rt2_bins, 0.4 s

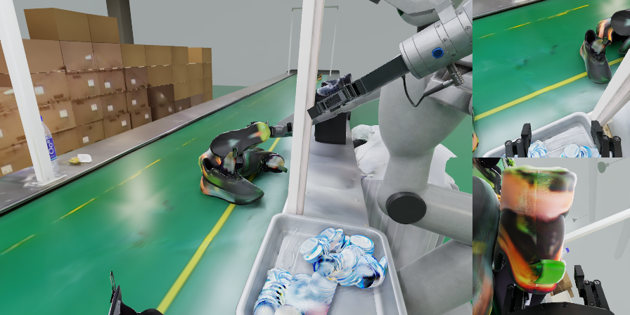R 561 -210 145, 47 87 16, 19 -27 94, 50. L 255 425 377, 76 -31 -57, -37 -93 0, 70. Camera 249 939 463, 30 -89 -34, -95 -32 0

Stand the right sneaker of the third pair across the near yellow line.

0 132 140 130 128 128 128 75 128 128 128 128 128 128 0
